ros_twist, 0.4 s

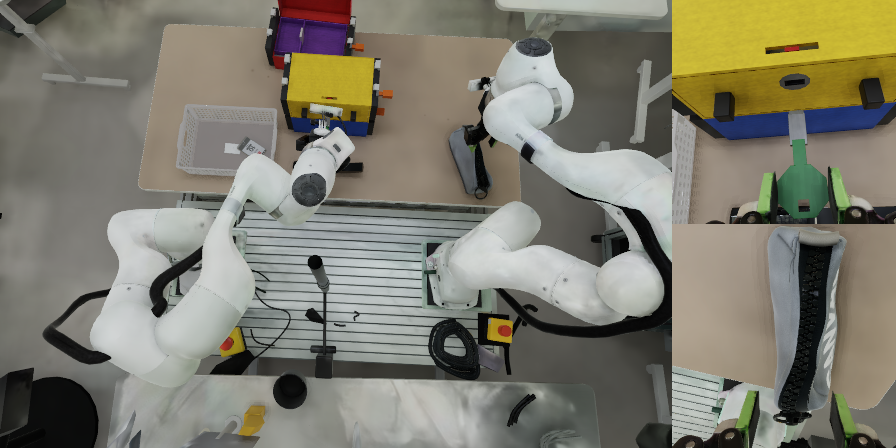R 297 -418 146, -17 -4 -98, 26 -97 -1, 50. L 287 21 181, 68 -4 -74, -5 -100 0, 35. Camera -173 -29 1164, 22 1 -98, 4 -100 0

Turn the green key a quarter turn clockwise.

right_twist: {linear: {x: 0.000, y: 0.000, z: 0.000}, angular: {x: 0.00, y: 0.00, z: 0.00}}
right_gripper: {position: 0.050}
left_twist: {linear: {x: 0.025, y: 0.001, z: -0.005}, angular: {x: 0.00, y: 0.01, z: 0.01}}
left_gripper: {position: 0.000}
